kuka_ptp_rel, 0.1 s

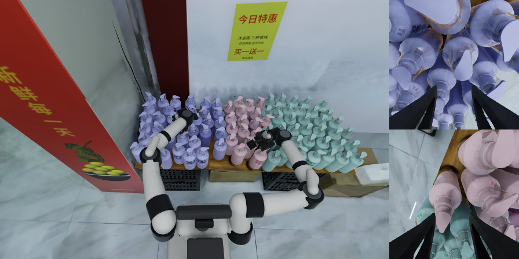R joints -63 80 -56 -99 -5 -15 -78, 418 -365 247, 0 1 -100, 92 39 0, 47. L joints -81 14 -68 -64 -2 64 -83, 545 107 249, -3 8 -100, -92 -40 -1, 48. Camera -126 30 1308, 53 -1 -85, -2 -100 0

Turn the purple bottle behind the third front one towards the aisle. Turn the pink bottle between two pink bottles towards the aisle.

R: PTP_REL {A1 -1.38, A2 -3.02, A3 -1.66, A4 -3.48, A5 -3.13, A6 8.33, A7 -0.86}
R: GRIP(48.6)
L: PTP_REL {A1 -0.28, A2 2.55, A3 -0.95, A4 -0.02, A5 1.43, A6 -4.34, A7 0.71}
L: GRIP(49.4)
